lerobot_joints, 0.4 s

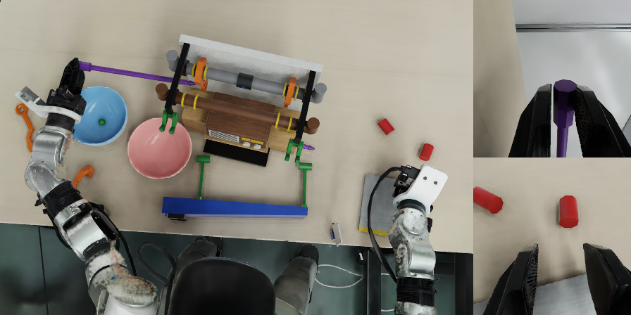R joints -7 -55 0 0 66 27 -21, 331 -343 40, 81 -26 -52, -30 -95 1, 35. L joints -43 42 46 48 -94 48 5, 422 353 163, 100 -3 0, 0 1 100, 16. Camera 77 -5 940, 26 3 -97, 13 -99 0
{"right_j1.pos": -7.0, "right_j2.pos": -54.7, "right_j3.pos": 0.2, "right_j4.pos": 0.1, "right_j5.pos": 65.8, "right_j6.pos": 26.8, "right_j7.pos": -20.8, "right_grip.pos": 43, "left_j1.pos": -42.6, "left_j2.pos": 41.6, "left_j3.pos": 45.8, "left_j4.pos": 47.9, "left_j5.pos": -94.5, "left_j6.pos": 47.8, "left_j7.pos": 5.3, "left_grip.pos": 20}

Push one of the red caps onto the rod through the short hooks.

{"right_j1.pos": -9.6, "right_j2.pos": -53.1, "right_j3.pos": 1.2, "right_j4.pos": 5.1, "right_j5.pos": 63.5, "right_j6.pos": 24.5, "right_j7.pos": -19.3, "right_grip.pos": 43, "left_j1.pos": -42.6, "left_j2.pos": 41.6, "left_j3.pos": 45.8, "left_j4.pos": 47.8, "left_j5.pos": -94.5, "left_j6.pos": 47.8, "left_j7.pos": 5.3, "left_grip.pos": 1}
